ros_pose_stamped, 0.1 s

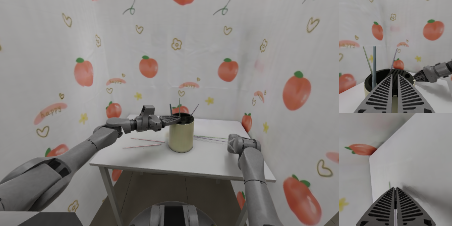R 440 -362 33, 78 -22 -58, -56 17 -81, 2. L 435 -25 208, 42 -90 -10, -91 -42 -1, 11. Base. Camera -242 25 594, 89 -1 -46, 0 -100 0
right_pose: {position: {x: 0.4400, y: -0.3617, z: 0.0329}, orientation: {x: -0.533, y: 0.711, z: -0.365, w: 0.277}}
right_gripper: {position: 0.0020}
left_pose: {position: {x: 0.4350, y: -0.0255, z: 0.2080}, orientation: {x: 0.624, y: -0.402, z: 0.567, w: 0.358}}
left_gripper: {position: 0.0111}
base: {forward: 0.0000, left: 0.0000, turn_left: 0.000}

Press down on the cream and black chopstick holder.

right_pose: {position: {x: 0.4404, y: -0.3617, z: 0.0277}, orientation: {x: -0.533, y: 0.712, z: -0.363, w: 0.278}}
right_gripper: {position: 0.0000}
left_pose: {position: {x: 0.4353, y: -0.0250, z: 0.2074}, orientation: {x: 0.623, y: -0.402, z: 0.567, w: 0.358}}
left_gripper: {position: 0.0110}
base: {forward: -0.0003, left: -0.0001, turn_left: 0.000}
